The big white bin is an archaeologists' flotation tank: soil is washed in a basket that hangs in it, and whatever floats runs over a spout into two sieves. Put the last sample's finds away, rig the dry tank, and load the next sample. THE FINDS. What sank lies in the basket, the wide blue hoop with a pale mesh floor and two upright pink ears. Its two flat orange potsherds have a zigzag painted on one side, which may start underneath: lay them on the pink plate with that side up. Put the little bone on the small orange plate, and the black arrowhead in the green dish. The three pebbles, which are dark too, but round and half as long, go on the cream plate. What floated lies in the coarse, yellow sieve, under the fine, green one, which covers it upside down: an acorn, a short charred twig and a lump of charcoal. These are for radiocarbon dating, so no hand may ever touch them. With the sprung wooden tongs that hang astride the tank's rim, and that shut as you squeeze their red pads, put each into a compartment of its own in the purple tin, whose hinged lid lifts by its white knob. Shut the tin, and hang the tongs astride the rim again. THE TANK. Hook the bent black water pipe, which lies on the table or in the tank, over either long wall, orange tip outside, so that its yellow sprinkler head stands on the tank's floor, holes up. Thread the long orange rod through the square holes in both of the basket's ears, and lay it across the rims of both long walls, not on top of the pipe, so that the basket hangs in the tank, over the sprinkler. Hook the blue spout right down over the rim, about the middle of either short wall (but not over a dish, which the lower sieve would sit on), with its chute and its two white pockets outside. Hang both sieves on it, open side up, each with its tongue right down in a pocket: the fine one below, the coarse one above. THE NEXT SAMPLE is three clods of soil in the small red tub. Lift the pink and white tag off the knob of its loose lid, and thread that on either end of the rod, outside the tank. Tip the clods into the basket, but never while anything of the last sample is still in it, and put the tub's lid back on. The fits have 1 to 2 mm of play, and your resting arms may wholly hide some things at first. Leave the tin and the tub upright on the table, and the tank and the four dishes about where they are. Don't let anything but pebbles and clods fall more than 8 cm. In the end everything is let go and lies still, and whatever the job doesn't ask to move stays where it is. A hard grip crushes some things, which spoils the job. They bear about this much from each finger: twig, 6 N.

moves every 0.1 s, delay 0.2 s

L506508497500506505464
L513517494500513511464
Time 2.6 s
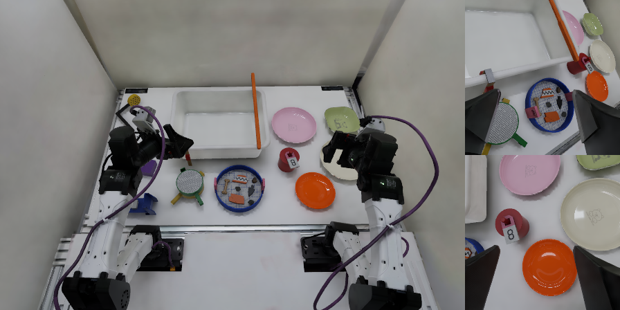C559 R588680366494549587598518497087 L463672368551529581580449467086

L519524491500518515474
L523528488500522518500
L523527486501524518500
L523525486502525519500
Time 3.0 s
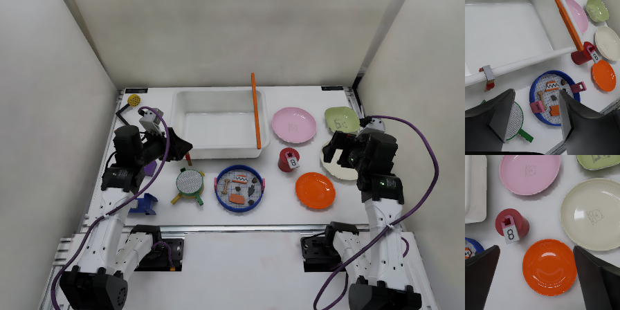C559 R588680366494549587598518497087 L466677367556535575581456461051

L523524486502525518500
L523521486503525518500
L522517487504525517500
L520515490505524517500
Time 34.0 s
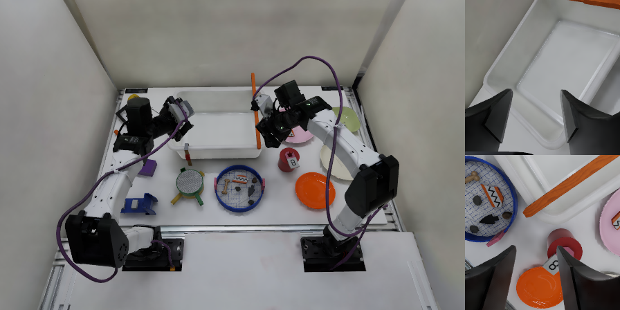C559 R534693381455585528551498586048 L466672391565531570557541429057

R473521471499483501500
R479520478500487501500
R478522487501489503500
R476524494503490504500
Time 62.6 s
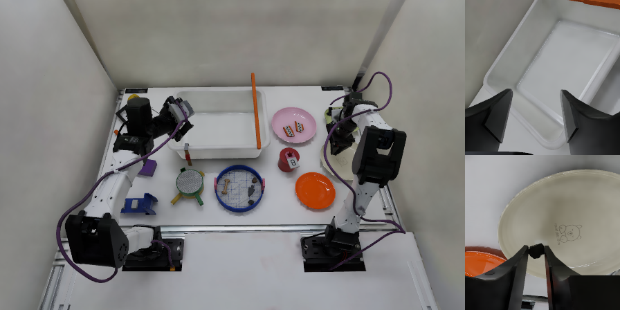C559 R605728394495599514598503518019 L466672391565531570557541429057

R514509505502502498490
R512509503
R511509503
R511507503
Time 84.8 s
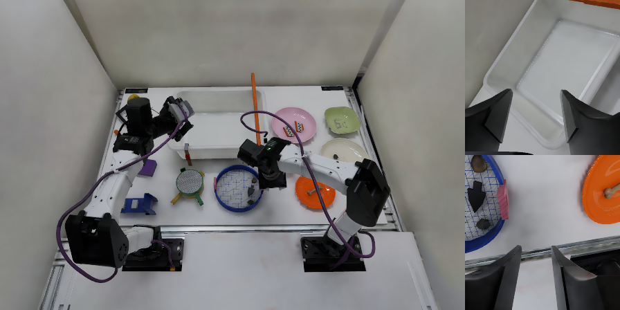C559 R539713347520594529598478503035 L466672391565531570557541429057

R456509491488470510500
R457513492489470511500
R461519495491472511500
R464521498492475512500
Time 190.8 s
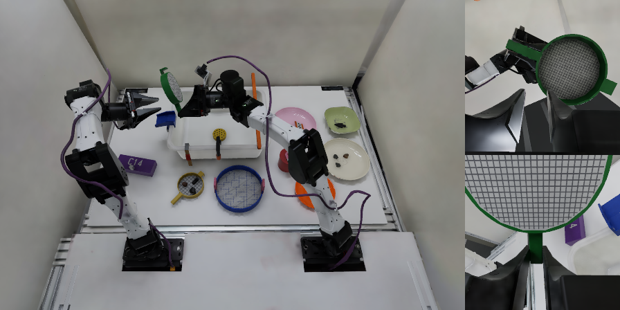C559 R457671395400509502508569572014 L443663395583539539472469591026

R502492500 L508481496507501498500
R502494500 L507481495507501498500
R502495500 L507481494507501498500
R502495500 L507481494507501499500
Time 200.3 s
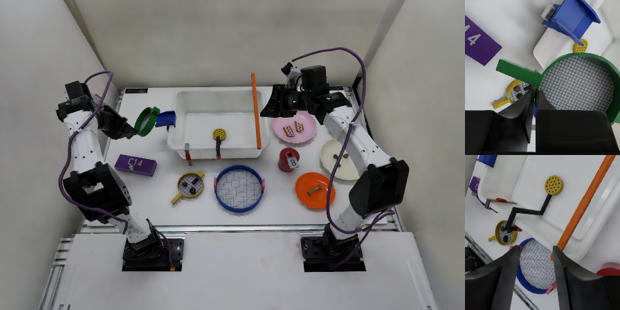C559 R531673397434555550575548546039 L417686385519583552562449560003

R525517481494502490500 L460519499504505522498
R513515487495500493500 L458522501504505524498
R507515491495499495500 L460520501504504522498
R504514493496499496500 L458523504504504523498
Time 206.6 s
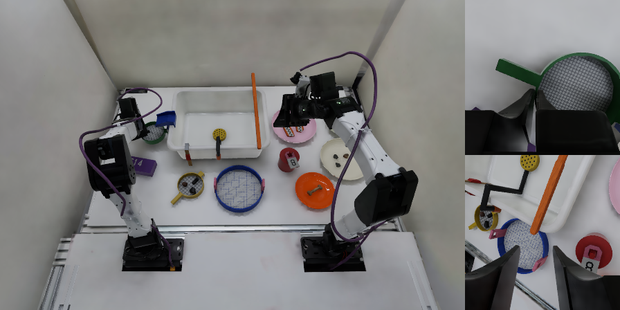C559 R542678391443566549582541540039 L405726412471576559589499545003

L506498502
L505499502
L504500501
L503500501
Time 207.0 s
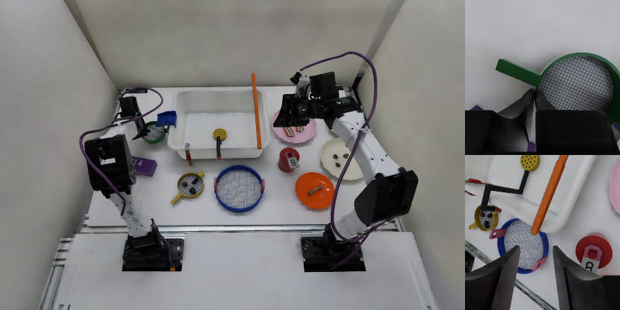C559 R542678391443566549582541540039 L405725412471576558589500545003

L503500501
L503500501
L503500501
L502500500
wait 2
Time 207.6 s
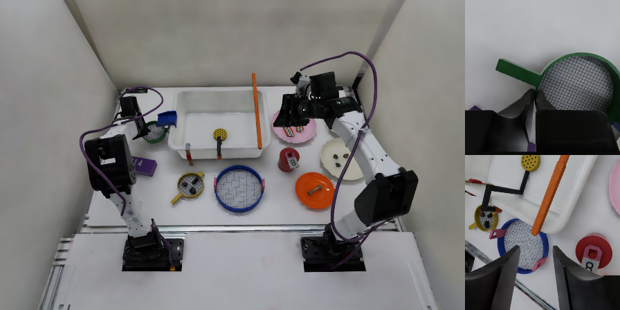C559 R542678391443566549582541540039 L406725412472576558590499544003

hold
L492500499500497503498
L490500498500496503498
L490500498500496503498
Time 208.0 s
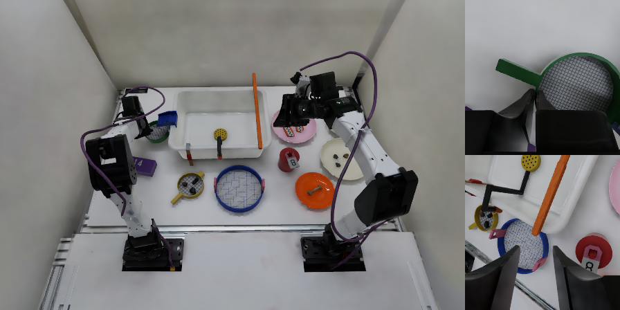C559 R542678391443566549582541540039 L409725413476577560591497541003

L491500498500497502498
L492500499500497502498
L494500499
L496500499
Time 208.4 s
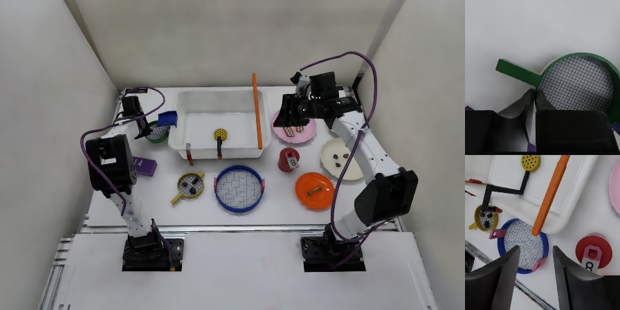C559 R542678391443566549582541540039 L409725412475577559591497542003

L497500500
L498501500
hold
hold
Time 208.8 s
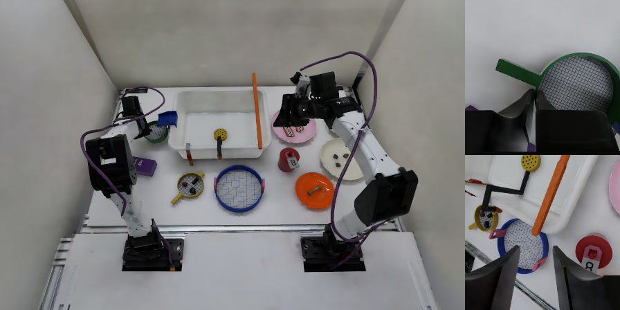C559 R542678391443566549582541540039 L408725412473576559590499543003

hold
hold
hold
hold
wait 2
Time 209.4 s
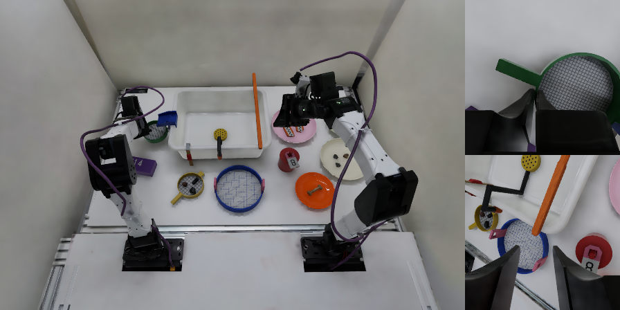C559 R542678391443566549582541540039 L407725412473576559590498544003

hold
L503502499
L505503500499501501498
L505503499
L504503499
L503503499
L504503499
L504503499
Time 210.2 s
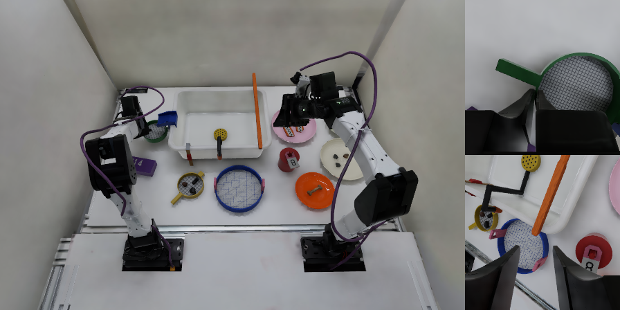C559 R542678391443566549582541540039 L407725413472576559590499544003

L504504499
L504503499
L504503499
L503503499
L501503499
L500502499
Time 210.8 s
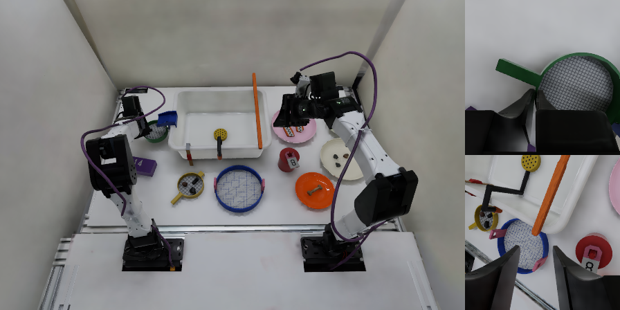C559 R542678391443566549582541540039 L408725413472576559590499544003

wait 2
L500504499
L501507500
L501509500
L501511500
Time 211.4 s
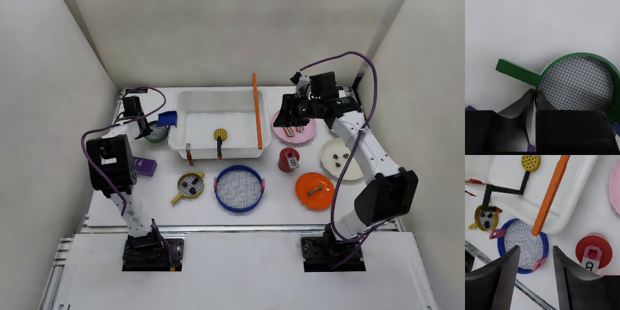C559 R542678391443566549582541540039 L408725412472576559590499543003

L501513500
L501515500
L501515501
L501515501
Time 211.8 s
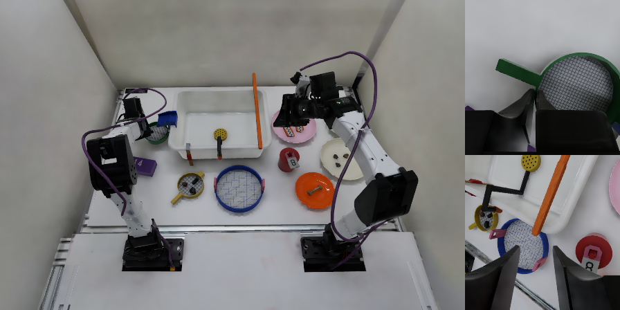C559 R542678391443566549582541540039 L408727412472576559590499543003

L501514502
L501513501
L501511501
L501510500
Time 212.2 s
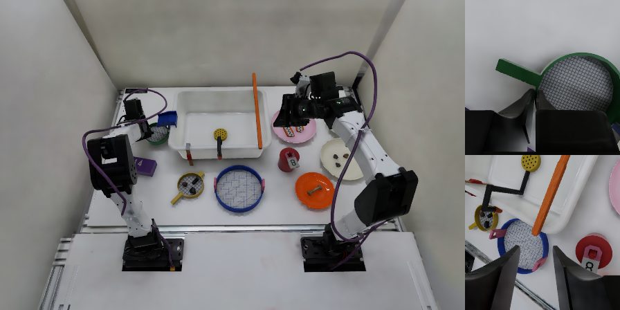C559 R542678391443566549582541540039 L408728412472575560590499543003

L501510500
L501510500
L501509500
L501507500
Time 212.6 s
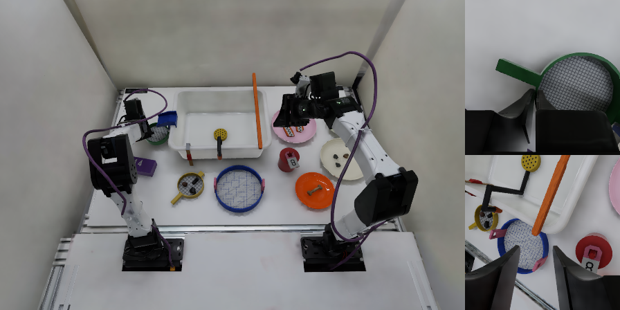C559 R542678391443566549582541540039 L408729412472575560590499543003

L500504499
L501504499
L501504498
L500504498
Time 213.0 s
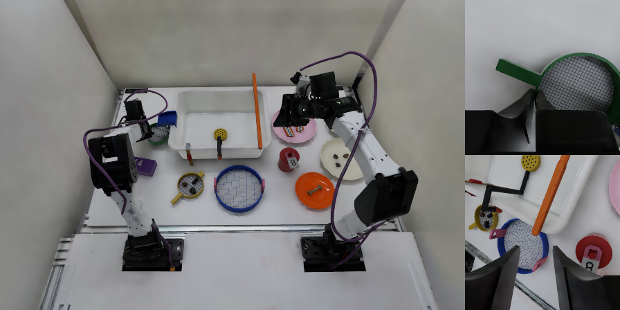C559 R542678391443566549582541540039 L408730413472575560590499543003

L500503498
L501503498
L501503498
L500503498
L500503498
L501502498
L500502498
L500502498
L500502498
L501502498
L501502498
L501502498
L500501498
L500501498499500500529
L500501498499500500529
L501500499500500500525
L499493502
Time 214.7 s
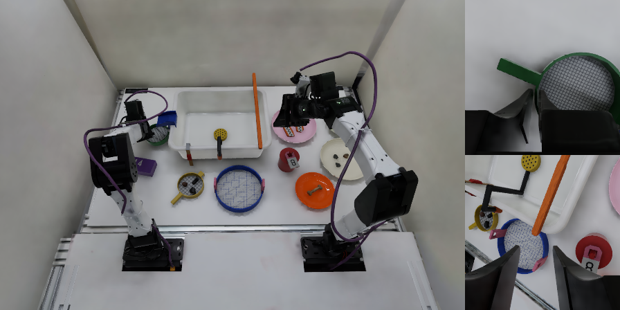C559 R542678391443566549582541540039 L408731412472576558590499544018

L499490504503500501500
L499491504503500501500
L499491504
L499485503503500501500
L499479502503500501500
L499474501503500501500
L498469501503501501500
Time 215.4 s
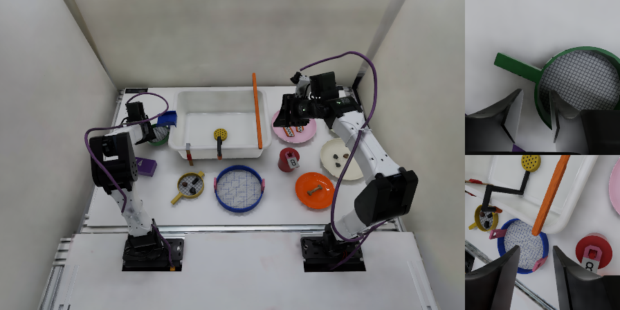C559 R542678391443566549582541540039 L409733411472577557590500544031

L498466501504501501500
L498465501505502501500
L492464500510506501500
L486463498515510501500
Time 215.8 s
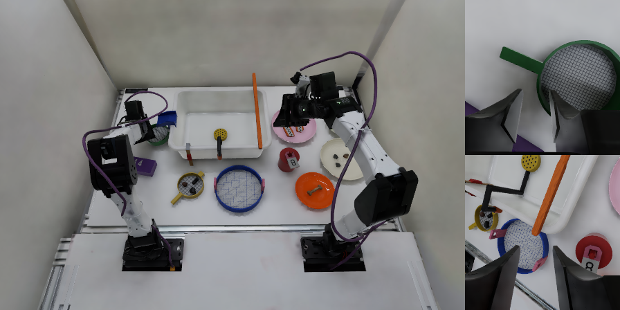C559 R542678391443566549582541540039 L409729409472577557590500543031

L483466490521513501500
L480470484524515501500
L484470483527517502500
L489467486530519503500
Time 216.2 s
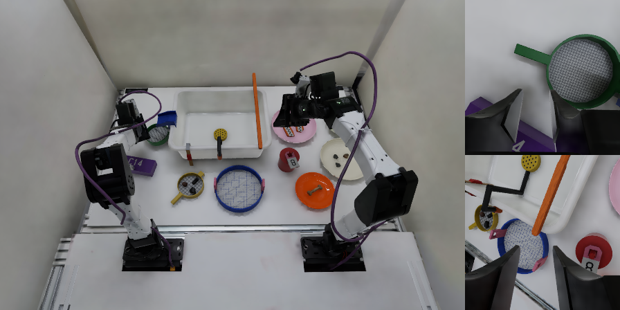C559 R542678391443566549582541540039 L406722404476572565593497537031

L494466485532521504500
L497468483532521505500
L500471480531521506500
L503473479530522508500
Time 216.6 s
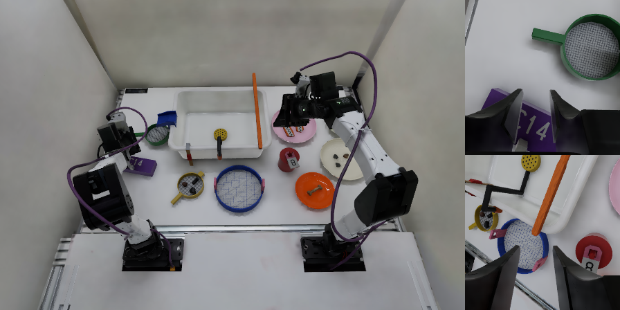C559 R542678391443566549582541540039 L402720393485557581596491525031

L506477479529522509500
L507479481526521509500
L508480484523520509500
L508479490520517509500
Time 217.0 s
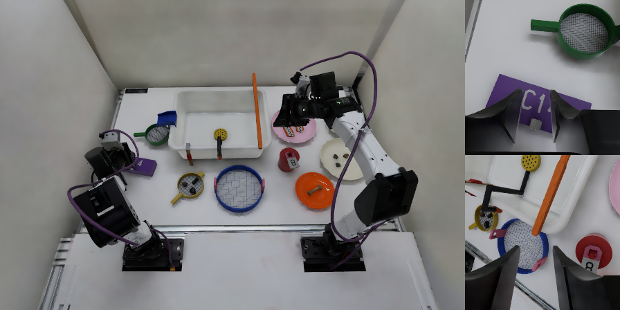C559 R542678391443566549582541540039 L402719383495539592599489510031

L507481493517515508500
L506486494514514507500
L504491493511512506500
L504496493509511505500
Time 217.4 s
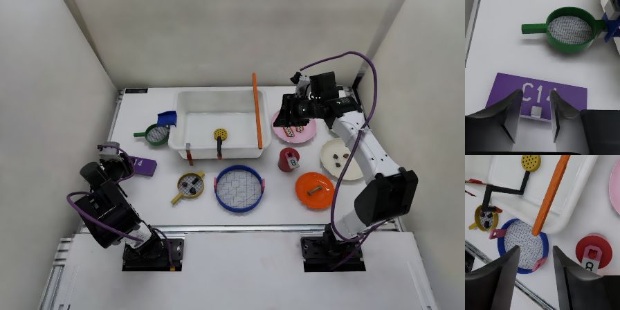C559 R542678391443566549582541540039 L403717378505525597600493497031

L505498493507509504500
L504498494506509503500
L502499494506508503500
L501501493505508502500
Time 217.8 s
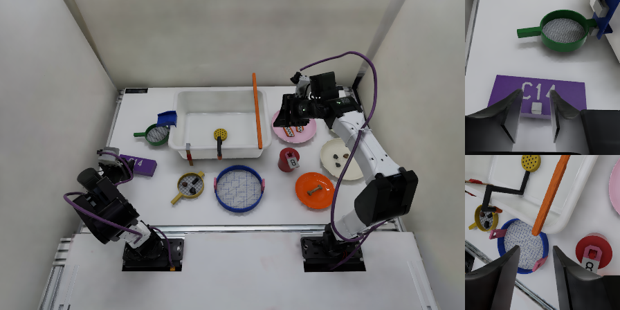C559 R542678391443566549582541540039 L404717376511519598599497490031

L502501495504507502500
L502499497504506501500
L503497499503505502500
L502498499502503501500
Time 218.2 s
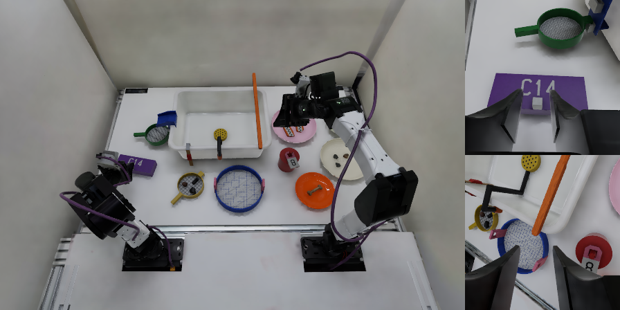C559 R542678391443566549582541540039 L403718374514516598599498486031

L501499498502503501500
L501499498
hold
hold
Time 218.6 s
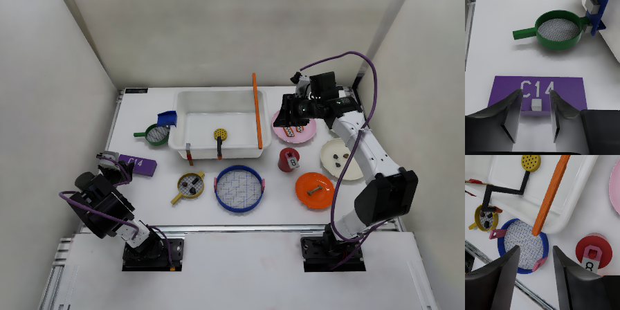C559 R542678391443566549582541540039 L404717374516515598599500484031

hold
hold
hold
hold
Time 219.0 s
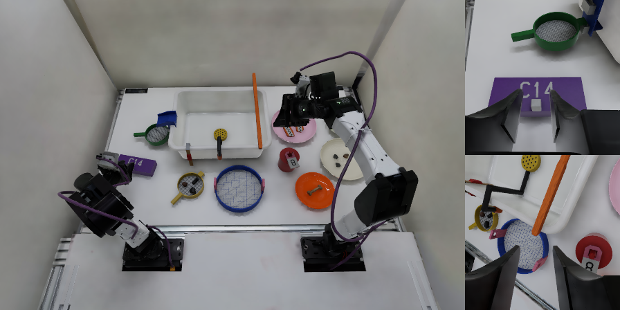C559 R542678391443566549582541540039 L404717374518514597598500482031

L499508501
L499515501
L499515501
L498512502
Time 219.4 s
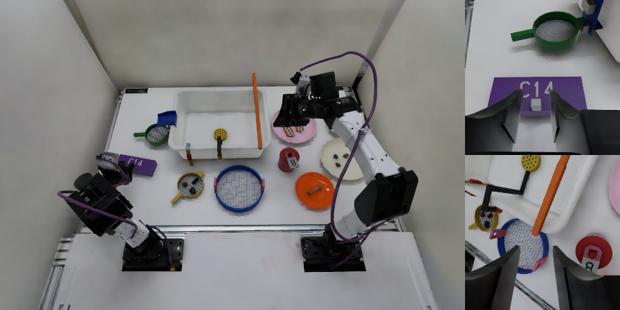C559 R542678391443566549582541540039 L404718374518514597598500482031

L497505504503499503500
L496505504503499503500
L498505504
L497502504502499502500
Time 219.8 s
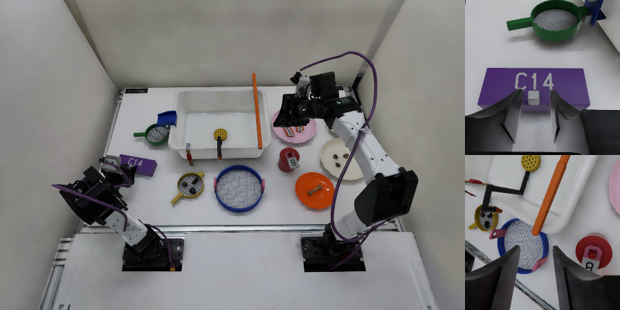C559 R542678391443566549582541540039 L404724374519515597598498482031

L497502504
L497504504
L498505503
L498502503
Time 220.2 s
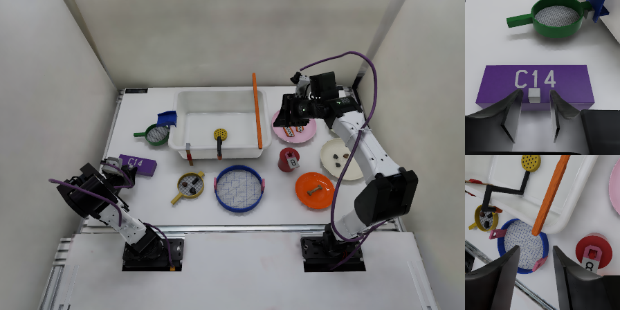C559 R542678391443566549582541540039 L404726374518514597598499482031

L498499503
L498497503
L499498502
L499499502
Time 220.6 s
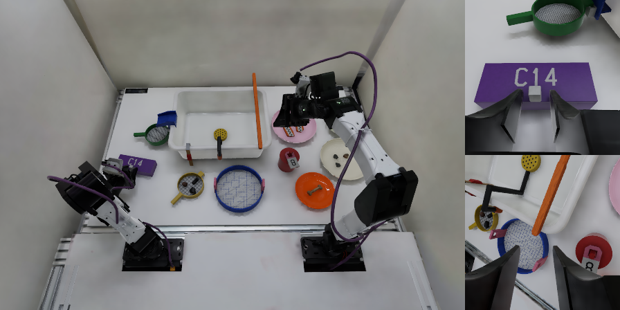C559 R542678391443566549582541540039 L404728374518514597598500482031

L499499502
L499499502
L499499502
hold
hold
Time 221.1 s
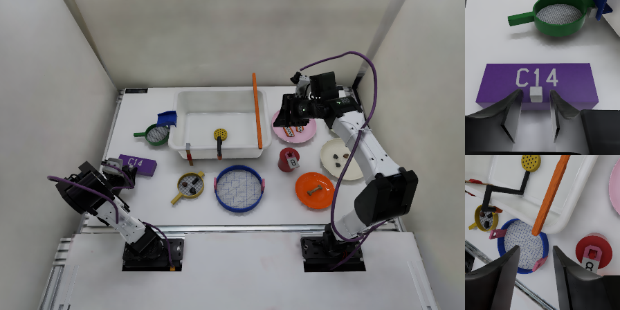C559 R542678391443566549582541540039 L403727375518514598598500482031

hold
hold
L500499501500500501469
L500499501500500501469
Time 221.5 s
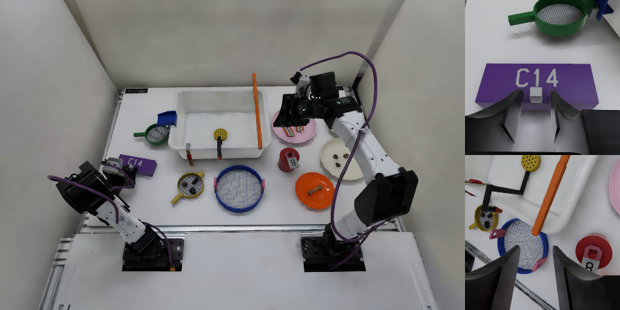C559 R542678391443566549582541540039 L403728375517514598599499483031

L499499500500501501480
L499499500500501500487
L500499500500501500487
L499499500501501500487
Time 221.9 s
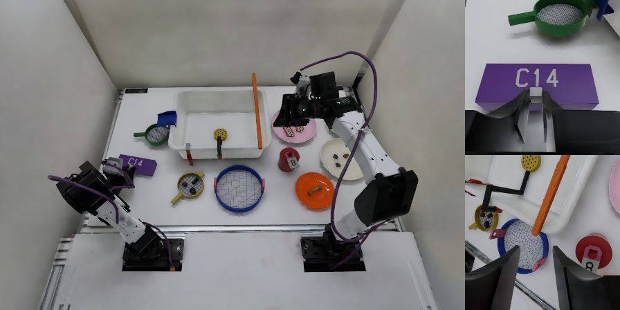C559 R542678391443566549582541540039 L403728375517514598599500483014

L500496501493501502490
L501493503486501503490
L501491504478501504490
L502494505474500505490
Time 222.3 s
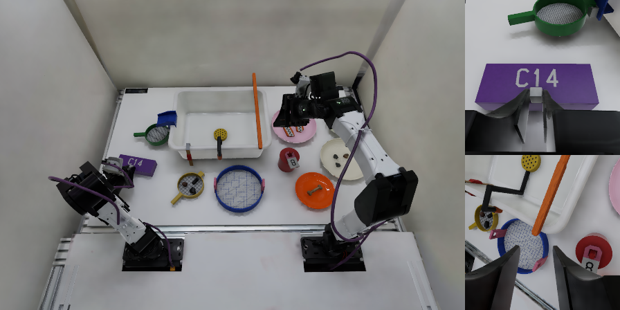C559 R542678391443566549582541540039 L403727375517516597598500483014

L502505503470499503490
L503513499467498502490
L502513498466497503490
L501509497467497504490
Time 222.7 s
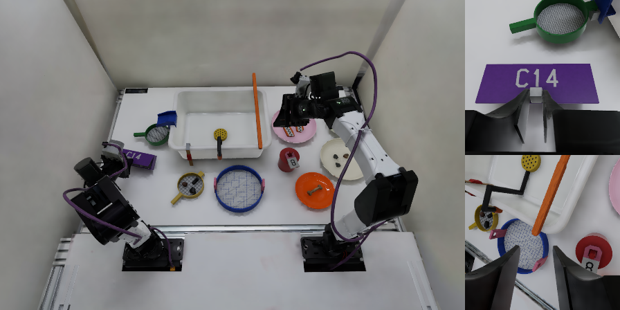C559 R542678391443566549582541540039 L404719379517535592598503481014

L500505498469497506490
L498503498469496506490
L498505499469496505490
L498506499469496505490
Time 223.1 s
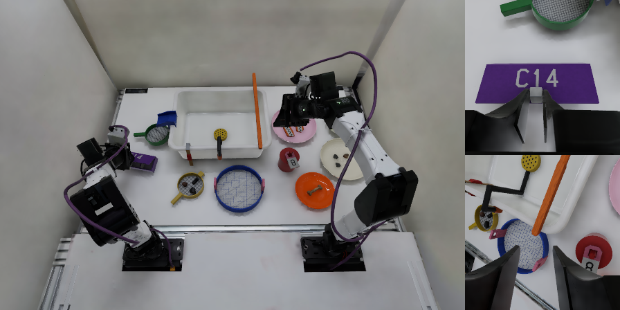C559 R542678391443566549582541540039 L405719381514560578598501481014

L497507499469495505490
L497506498469495505490
L496507497469494505490
L496506496469493505490
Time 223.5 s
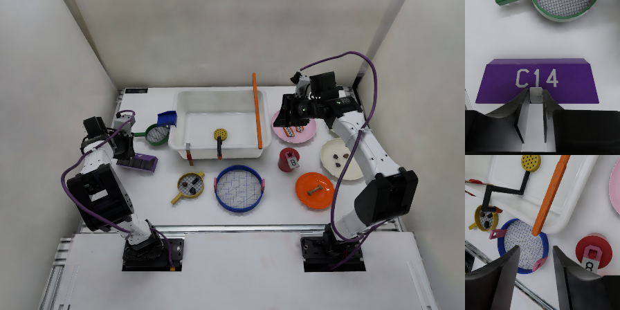C559 R542678391443566549582541540039 L405718384510580560598501482014

L496507496469493505490
L497507496468493505490
L497507495468494505490
L498507494467494505490
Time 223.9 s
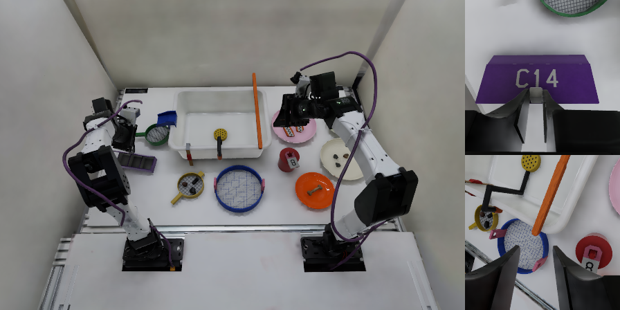C559 R542678391443566549582541540039 L405717388505593537599501484014

L499506491468494504490
L499506489469495504490
L500505486474496503490
L500504485474497503490
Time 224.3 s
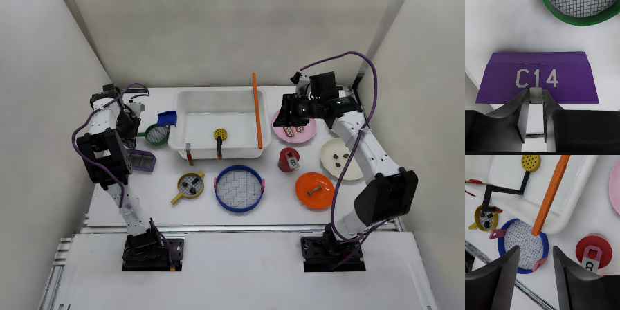C559 R542678391443566549582541540039 L404718392501599513599501487014

L501503485474497503490
L501503486476498503490
L502504484480498502490
L503502480485499502490
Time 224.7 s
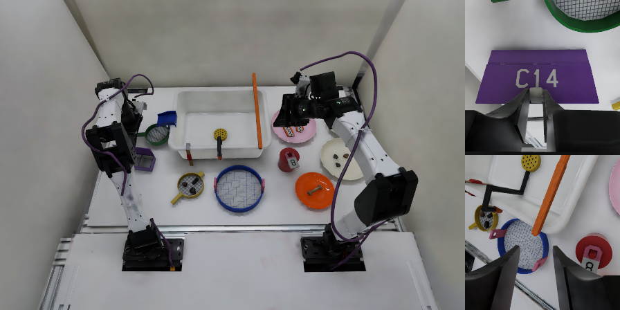C559 R542678391443566549582541540039 L404719394499600497599501489014

L502499479488498501490
L501500482490499501490
L501501484491499501490
L501501486492499501490
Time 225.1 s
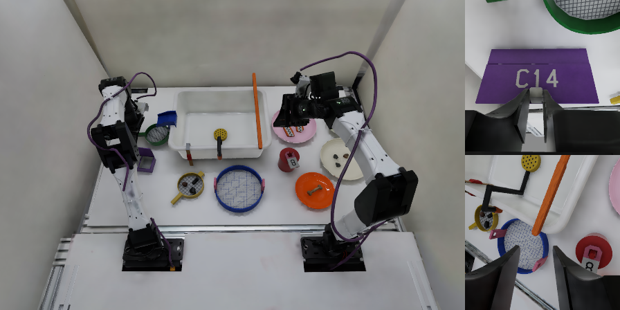C559 R542678391443566549582541540039 L404720394498599489599501489014

L501502488493499500490
L501502491494500500490
L501503495496500500490
L501502498
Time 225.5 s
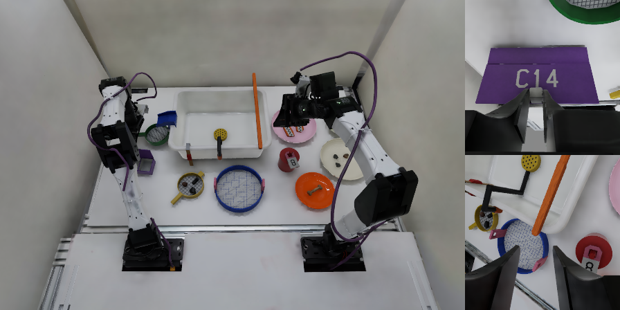C559 R542678391443566549582541540039 L404719391498599484599501490014

hold
L500499502
L500499502
L500499502
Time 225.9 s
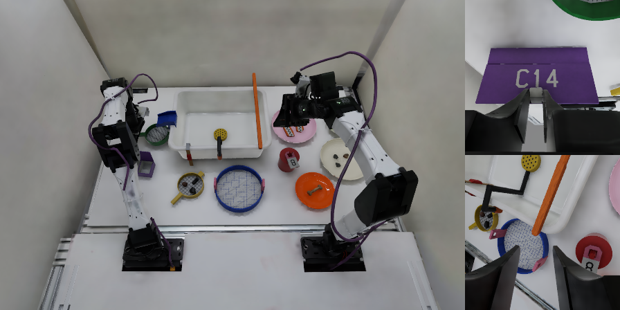C559 R542678391443566549582541540039 L404720390497598481599501490014

L500499502
L500499502
L499499502
L499499502
L499499502
L499499502
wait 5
L500500501501500500540
L500500501501500500540
L500500501500500500540
L500500501500500500518
